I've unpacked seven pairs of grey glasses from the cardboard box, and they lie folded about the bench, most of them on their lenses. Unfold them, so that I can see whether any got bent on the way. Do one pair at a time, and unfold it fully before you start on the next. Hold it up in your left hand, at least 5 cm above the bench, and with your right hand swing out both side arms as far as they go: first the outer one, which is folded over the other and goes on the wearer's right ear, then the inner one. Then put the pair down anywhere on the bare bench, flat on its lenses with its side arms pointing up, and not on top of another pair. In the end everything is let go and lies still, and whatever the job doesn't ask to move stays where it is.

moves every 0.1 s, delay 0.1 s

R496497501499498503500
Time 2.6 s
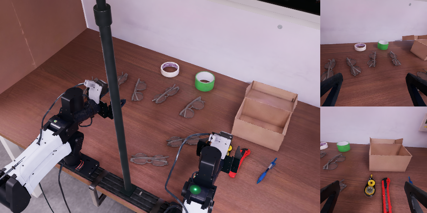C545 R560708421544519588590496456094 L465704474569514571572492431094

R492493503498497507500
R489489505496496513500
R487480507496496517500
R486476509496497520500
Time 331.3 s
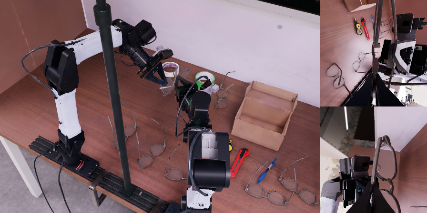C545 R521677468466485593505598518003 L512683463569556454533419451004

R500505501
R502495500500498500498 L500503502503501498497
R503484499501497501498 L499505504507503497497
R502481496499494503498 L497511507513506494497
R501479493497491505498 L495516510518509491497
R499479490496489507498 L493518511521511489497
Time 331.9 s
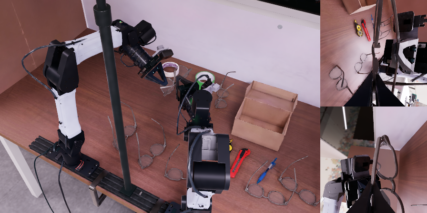C545 R521676468464488593502599513003 L512685464570556455526422443004

R497477489496488507498 L491517511523512489497
R496476488496487507498 L492515511523512488497
R496476487496487506498 L492514511523512487497
R496478487495487506498 L493514511523512487497
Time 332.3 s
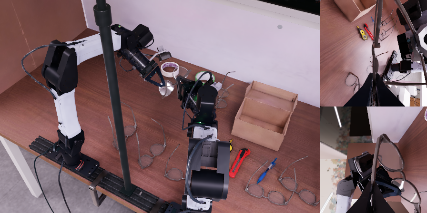C545 R521675466458493590495600505003 L510689467571556458511431428004

R495480486495487506498 L493513511523512487497
R495482487495486506498 L493514512522512487497
R494484487494486506498 L493515512522512487497
R493486487494486506498 L494514512521512487497
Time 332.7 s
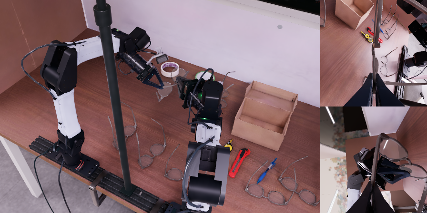C545 R520673463447499585487599493003 L509694471574555462491451413004

R493487486494487505498 L495513511520512488497
R495488488496490503498 L496509507515509491497
R494491489497491503498 L497508506512508492497
R494495490497491502498 L498508505510507493497
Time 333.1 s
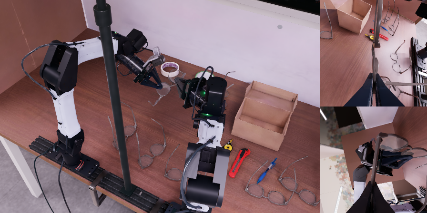C545 R518673460441502580483597484003 L508696474576555464479469407004

R494496490496491502498 L498507505509506493497
R495497490496492502498 L499507504509506493497
R495497490496492503498 L499506505510506493497
R497497493498494502498 L499503503506504495497
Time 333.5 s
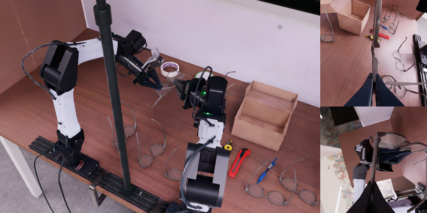C545 R517674460438505579484597481003 L507698474576554464475473407004

R499496495500497502498 L499500501503502498497
R499496495500497502498 L499500502503502498497
R499497495500497502498 L499500502504502497497
R499497495499497502498 L500500502504502497497
R499497495499497502498 L499500502504502498497
R499497495500497502498 L499500502504502498497
R499497495499497502498 L499500502504502497497
R499497495499497502498 L499500502504502497497
R499497495499497502498 L499500502504502498497
R499497495499497502498 L499500502504502498497
R499497495499497502498 L499500502504502497497
R499497495499497502498 L499500502504502497497
R499497495499497502498 L499500502504502498497
R499497495500497502498 L499500502504502498497
R499497495500497502498 L499500502504502497497
R499497495500497502498 L500500503504502497497
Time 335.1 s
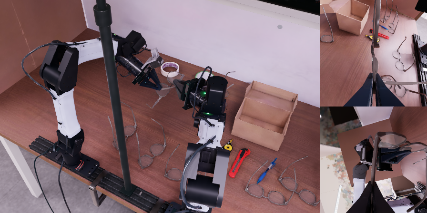C545 R517674459438505578484597481003 L507698473576554464475473407004

R499497496500497502498 L500500503504502497497
R499499497500498501498 L500500502503501499537
R500501499500500501498 L500500500501500500537
L500500501501500500523
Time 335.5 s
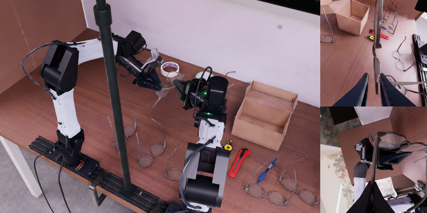C545 R517673459436505577483596480003 L507697474576554464475473407039

R502501502
R502501502 L498498502
R502500501 L495497505
R502502502499502500498 L488492509
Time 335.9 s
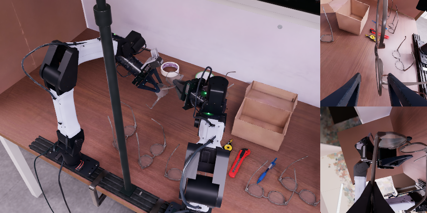C545 R517673459436504577482596480003 L506698473576554463476471407040

R502504503498502500498 L484485514503501498500
R504508510494502501498 L481480516505502496500
R506510516492502501498 L480479517505502495500
R508510527488503503498 L485483513505503495500
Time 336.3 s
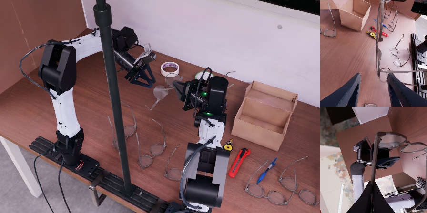C545 R517676459435508576481594473003 L498693477575555465478470407040

R510507535485503503498 L490487511505503495500
R511508539483503504498 L496490508504504496500
R512509541482503504498 L498492507503503496500
R511513540481503504498 L500494507502502496500
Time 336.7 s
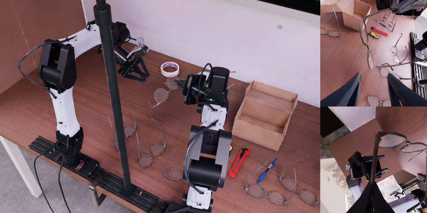C545 R519681469435521573475584453003 L494689479576555465477473407040

R511516539481503504498 L500495505501502497500
R510518537481503503498 L500495505501502497500
R510521535481503503498 L501495505501501497500
R509523533481503503498 L501495505501501497500
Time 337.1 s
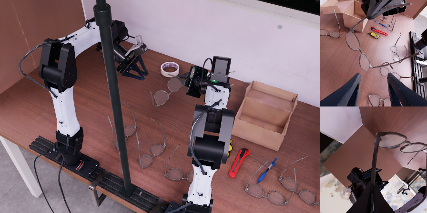C545 R521687479433535566469567433003 L492688480576555465476474406040

R509525532480503503498 L500495505
R508528529479503503498 L500494505500501497500
R508529528480502503498 L501495505500501497500
R507531525480502503498 L501495505501501497500
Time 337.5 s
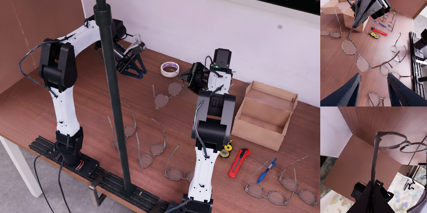C545 R523695486431546556464545418003 L491686480576555465476474407040

R506533523480502503498 L501495505
R505535519479502503498 L500495505
R505536517479502503498 L500495505
R504538514479502502498 L500496505
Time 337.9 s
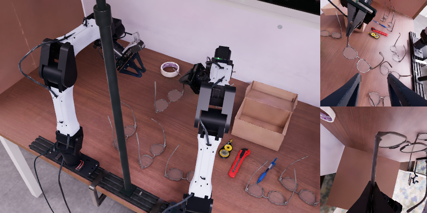C545 R524705490428554544461521410003 L490685480576555465476474406040

R503539512479502502498 L501496505499501498500
R503543509478501502498 L501495504
R502547507479501502498 L502495504
R502538506486500500498 L502496504
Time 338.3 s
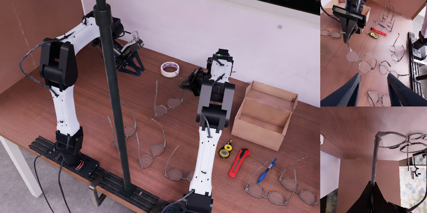C545 R524715492425559531460496409003 L489684481576555464476473407040

R501536502490500499498 L503497504
R500531500494500498498 L503498504
R500532499494500498498 L503498503
R499535497493500498498 L503498503
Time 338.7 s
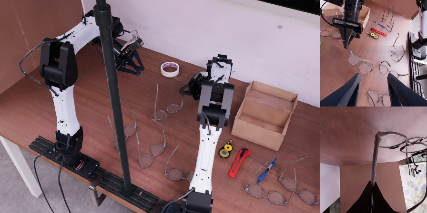C545 R524720492424559528459490409003 L489683481576555465475474407040

R499539495492499499498 L503498503
R499538495493499498498 L503498503
R499535497495499498498 L503498504
R500532498497499497498 L503498504
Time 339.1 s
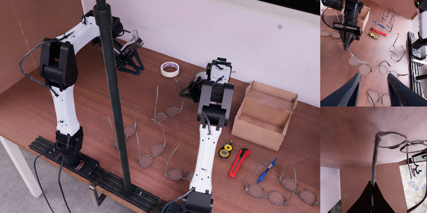C545 R524725492424559526459488409003 L489683481576555465475474407040

R500525498498499497498 L503499503
R499521498498499496498 L502499502
R499517498498499496498 L502499502
R499516497497499496498 L502499502
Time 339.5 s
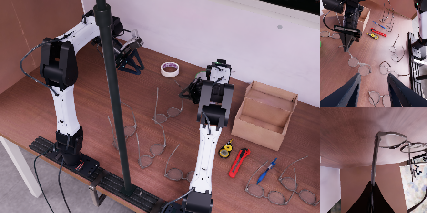C545 R525726493424559528459490409003 L489683481576555464475474407040

R499516497497499496498 L502499502
R499515497497499496498 L502499502
R500515497497499497498 L502500501
R500515497497499497498
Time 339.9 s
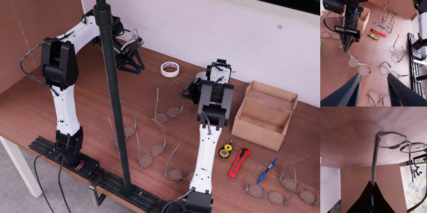C545 R525727493425560528459490409003 L490683481576554464475474407040

R499515497497499497498
R498515497497499497498
R499515497497499497498
R499515497497499497498
R499515497497499497498
R499515497497499497498
R499515497497499497498
R499514497497499497498
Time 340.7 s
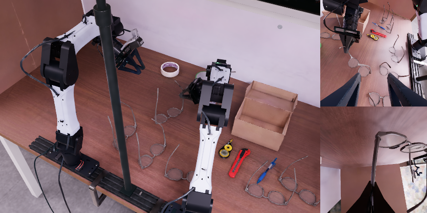C545 R525727493425560528459490409003 L490683481577553464475474407040

R500513497497499498498
R499511497
R498509498
R498507499
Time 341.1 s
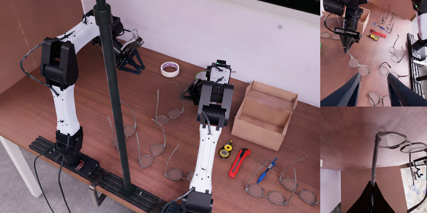C545 R526729493426562527459490410003 L490683481577553464475474407040

R498506498
R498506498
R498506499
R498506499
R498506499
R498506499
R498506499
R498506499
R498506499
R498507499
R498507499 L500500500
R498509499
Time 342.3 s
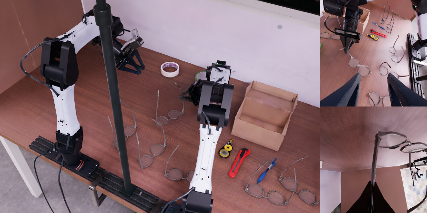C545 R526730493426562527459490410003 L490683481576553464475474407040

R497512499
R497515498499500499498
R497515498
R497513498
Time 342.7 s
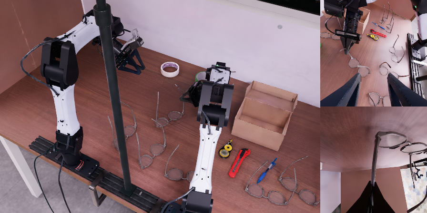C545 R526733493427563527459490410003 L490683481576553464475474407040

R497508499
R497503500
R498500500500500500498
R498501501500500500540
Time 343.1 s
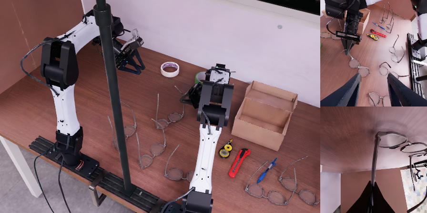C545 R526733493427563527459490410003 L490683481576553464475474407040

R498501500500500500540
R498501500500500500527
R498500500
R498500500
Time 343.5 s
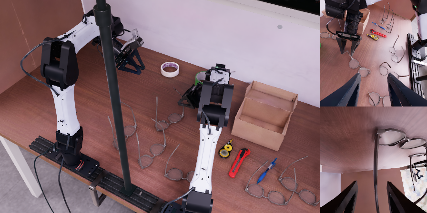C545 R526733493427563527459490410045 L490683481576553464475474407040

R498500500
R504497501501500500500
R510494503502501499500
R516487500
R520480499
R525467498506499497500
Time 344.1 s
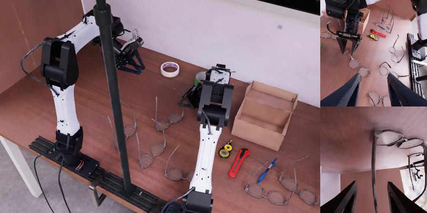C545 R527732491427563525458487410045 L490683481576553464475474407040

R525458499510497495500
R522452498513496493500
R516460501513496494500
R518458500511499494500
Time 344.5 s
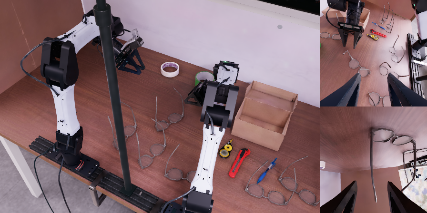C545 R533726489427564524460489409045 L490683481576553464475474407040

R521456499509501495500
R523454498509502495500
R522457500510502495500
R515468501508501496540 L500500500500500500540
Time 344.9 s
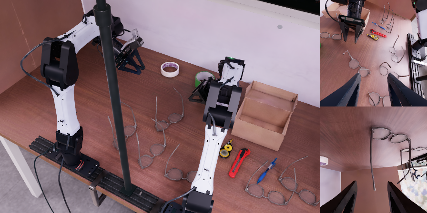C545 R537720487428565526459491409045 L490683481576553464475474407040

R509478502506500498540 L500500500500500500540
R506485503504500499528 L500500500500500500532
R505489504504500500510 L500500500500500500514
R505494504502500501500 L500500500500500500507
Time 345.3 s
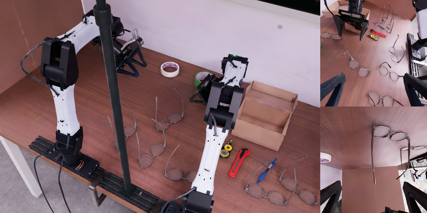C545 R538718487428565526459492409093 L490683481576553464475474407093

R505499503501500502500
R505503504501501503500
R505502503
R505499502
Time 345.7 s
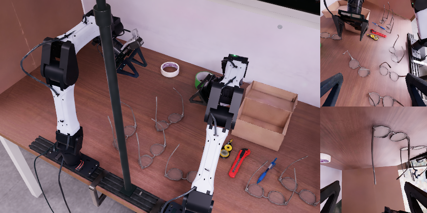C545 R538719487428564525459490409093 L490683481576553464475474407094

R504497502
R504498502
R504498502
R504498502
R504498502
R504498502
R504498502
R504498502
R503498502
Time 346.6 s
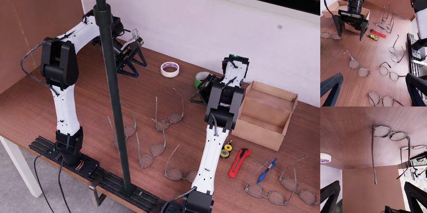C545 R539719487427563526459490409093 L490683481576553464475474407094

R502499502
R502499502
R502499501
R502499501
R502499501
R502499501
R502499501
R502499501
hold
